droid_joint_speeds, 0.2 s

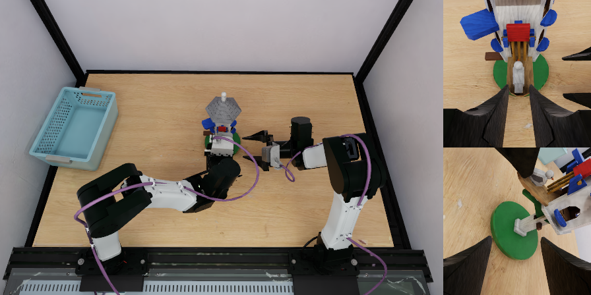R joints 10 112 44 32 -76 -79, 350 -89 84, 4 99 -14, 73 7 68, 60. L joints -61 104 48 35 -56 -17, 323 -5 127, 98 -6 -20, -7 -100 -2, 25. Camera -152 0 963, 50 -1 -87, 0 -100 1

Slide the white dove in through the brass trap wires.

[0.00, 0.00, 0.00, 0.00, 0.00, 0.00, 0.33, -0.05, 0.03, -0.07, 0.25, -0.08, 0.12, 0.73]
